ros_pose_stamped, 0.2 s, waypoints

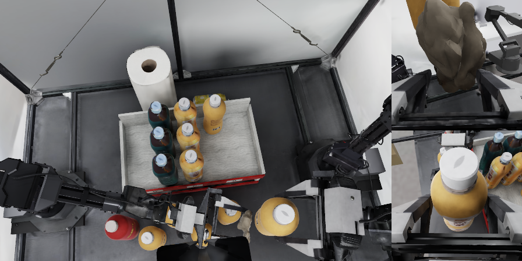R -159 -151 498, 17 75 -64, 98 -21 2, 65. L -161 -114 306, -27 -96 3, -96 27 -10, 58. Camera -180 -4 1062, 34 -2 -94, -12 -99 -2
right_pose: {position: {x: -0.1589, y: -0.1512, z: 0.4983}, orientation: {x: -0.702, y: -0.574, z: -0.333, w: 0.259}}
right_gripper: {position: 0.0655}
left_pose: {position: {x: -0.1615, y: -0.1136, z: 0.3060}, orientation: {x: 0.391, y: -0.574, z: 0.461, w: 0.552}}
left_gripper: {position: 0.0576}

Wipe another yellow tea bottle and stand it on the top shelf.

right_pose: {position: {x: -0.1622, y: -0.1550, z: 0.4971}, orientation: {x: -0.699, y: -0.576, z: -0.333, w: 0.263}}
right_gripper: {position: 0.0244}
left_pose: {position: {x: -0.1577, y: -0.1326, z: 0.2741}, orientation: {x: 0.407, y: -0.600, z: 0.451, w: 0.520}}
left_gripper: {position: 0.0168}
